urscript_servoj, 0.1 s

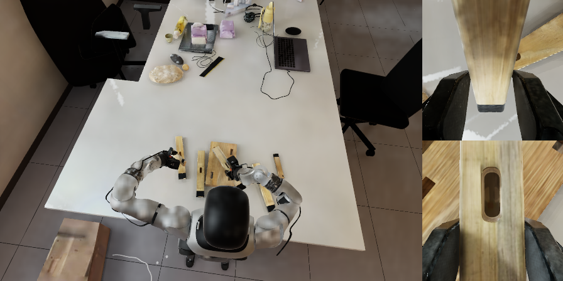R joints -49 -41 47 -15 105 58 -51, 299 -29 76, 49 34 -80, 58 -81 1, 35. L joints -80 94 -107 -2 -11 -21 -16, 321 218 122, 59 -40 -70, -68 23 -70, 25. Camera -146 40 1057, 52 3 -86, 9 -100 3
servoj([-0.8575, -0.7114, 0.8248, -0.2613, 1.8297, 1.0068, -0.8852]) # right
rq_move(141) # right
servoj([-1.3989, 1.6484, -1.8701, -0.0424, -0.1921, -0.3661, -0.2781]) # left
rq_move(172) # left

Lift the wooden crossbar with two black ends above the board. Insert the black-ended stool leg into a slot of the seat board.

servoj([-0.9412, -0.6463, 0.8004, -0.1104, 1.7041, 1.1231, -0.6937]) # right
rq_move(255) # right
servoj([-1.4075, 1.6673, -1.8536, -0.1501, -0.3953, -0.2346, -0.2567]) # left
rq_move(254) # left
